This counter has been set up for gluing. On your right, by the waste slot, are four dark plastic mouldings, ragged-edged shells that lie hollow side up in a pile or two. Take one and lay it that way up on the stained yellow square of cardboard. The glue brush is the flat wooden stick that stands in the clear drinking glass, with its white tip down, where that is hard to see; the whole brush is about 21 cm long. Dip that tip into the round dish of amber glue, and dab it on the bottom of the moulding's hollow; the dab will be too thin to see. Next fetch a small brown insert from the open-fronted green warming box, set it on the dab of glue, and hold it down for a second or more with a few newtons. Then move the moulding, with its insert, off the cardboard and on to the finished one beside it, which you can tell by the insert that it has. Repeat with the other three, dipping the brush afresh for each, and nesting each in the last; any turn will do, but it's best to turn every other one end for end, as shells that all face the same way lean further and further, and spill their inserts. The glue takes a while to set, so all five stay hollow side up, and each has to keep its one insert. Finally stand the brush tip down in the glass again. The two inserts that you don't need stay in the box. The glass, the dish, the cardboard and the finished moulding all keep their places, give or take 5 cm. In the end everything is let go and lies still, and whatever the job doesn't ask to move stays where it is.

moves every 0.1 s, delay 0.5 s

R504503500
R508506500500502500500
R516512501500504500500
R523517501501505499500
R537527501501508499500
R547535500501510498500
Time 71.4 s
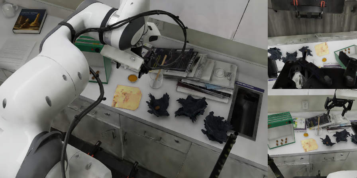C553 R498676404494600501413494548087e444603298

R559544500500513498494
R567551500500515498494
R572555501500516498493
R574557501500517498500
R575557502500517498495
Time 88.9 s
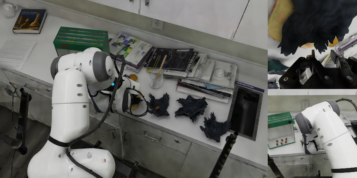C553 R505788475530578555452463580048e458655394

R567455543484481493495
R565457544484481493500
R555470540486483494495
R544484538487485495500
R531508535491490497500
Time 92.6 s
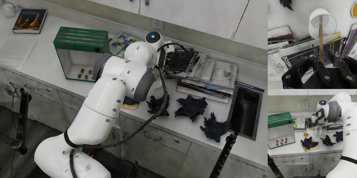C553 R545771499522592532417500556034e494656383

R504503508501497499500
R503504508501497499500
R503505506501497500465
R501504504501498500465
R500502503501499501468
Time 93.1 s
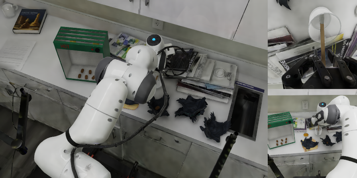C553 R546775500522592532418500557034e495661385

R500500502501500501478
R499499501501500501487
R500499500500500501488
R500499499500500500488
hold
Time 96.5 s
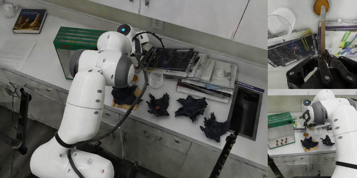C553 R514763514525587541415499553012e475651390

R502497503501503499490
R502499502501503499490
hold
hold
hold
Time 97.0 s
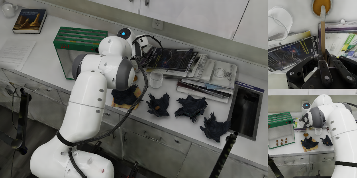C553 R514769517526587541416500554012e475658392

hold
hold
hold
hold
hold
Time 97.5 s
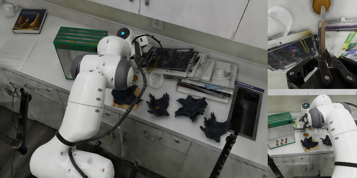C553 R515769517528587541417500556012e474659393

hold
R501506501
R503512502
R503516502
R503518502
R503518503
R502516503
R502515504
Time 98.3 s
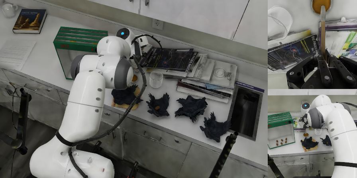C553 R515769517528587541417500556012e474660393

R501517502
R500515501
R499514499
R499513498
R498513497
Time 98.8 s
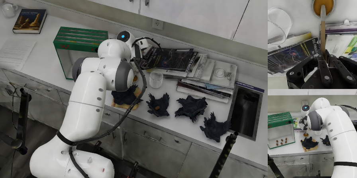C553 R516775518528587541417501556012e475664394

R498503497
R498494496
R497479495
R497463494
R493454484
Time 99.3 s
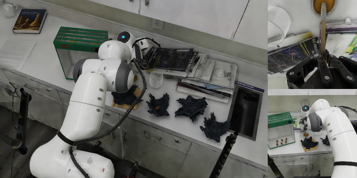C553 R517776519529586541417501556012e475665394

R489450471
R482450450
R476451434498500501490
R472457419
R468462408498501501490
R469474410498501502490
R470484416498501502490
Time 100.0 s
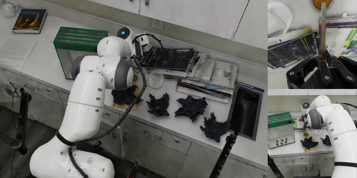C553 R516767518529586543417500556012e473658392

R475500433
R480512449
R485524467
R490531480
R494528490
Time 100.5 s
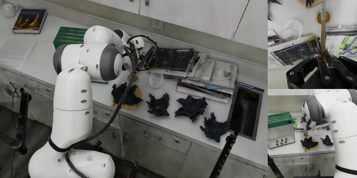C553 R509756498530586541418502557012e465637384

R496523496
R497513499
R497503502
R497497504
R497494504
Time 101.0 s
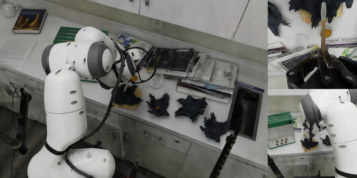C553 R504764483530587539419502559012e459633382

R496494504
R497496502
R498497500
R499498499
R499499499
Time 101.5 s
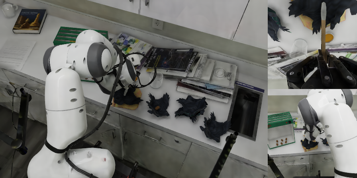C553 R504769482530587539419502558012e458637385

R499499498
R499499498
R499499498
R499499498
R499499498
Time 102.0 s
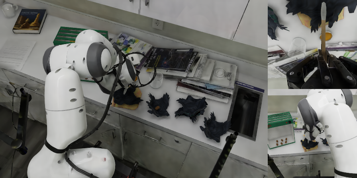C553 R504768483529587541418501557012e458637385

R500499498
R500499498
R500499498
R501505502
R503511506
R503516507
R504521508
R504524509
R503526510
R503525511
R503525511
R503519511
R504515511
R504513509
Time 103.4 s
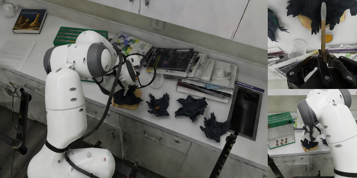C553 R504772483529587540418501557012e458638386

R504512509
R504504508
R504496508
R503481508
R502467506
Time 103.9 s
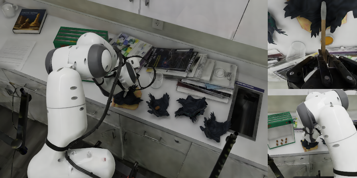C553 R503775483529587540418501557012e458642388

R503456504
R503450501
R510456499
R517463499498499500490
R531471504498499499490
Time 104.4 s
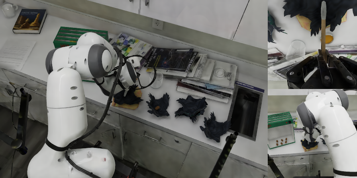C553 R504774485529586541418501557012e458641388

R543477509499499498490
R556478517500499498490
R565476525500499497490
R569476530501499497490
R570477533501499497490
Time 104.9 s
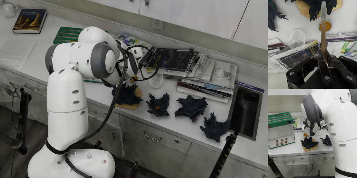C553 R509758489530585543419498559012e462634382

R561484533501499497490
R553489531
R539500527500499499490
R529507523
R517516517
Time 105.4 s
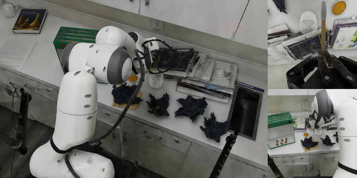C553 R531748494533583546420499560012e475634379

R509522512
R504519509
R502513507
R502507506
R502503505
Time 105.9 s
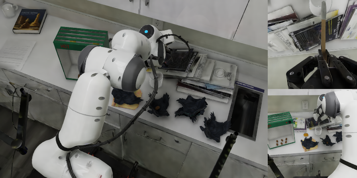C553 R548743501535580548420499560012e485639380

R501503504
R501503504
R501504503
R501504502
R501502501
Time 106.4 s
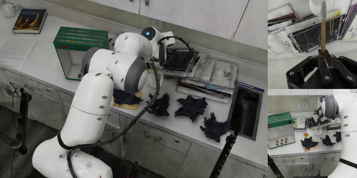C553 R550747503535581547420499560012e486644382

R501501500
hold
hold
hold
hold
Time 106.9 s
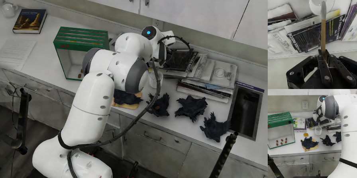C553 R550747504534581547419500559012e487645382

R499507499501500499490
R499515498
R498528497
R498536498503500498490
R497540498504500498490
R497541499504501498490
R496538499503501499490
R497534500503501499490
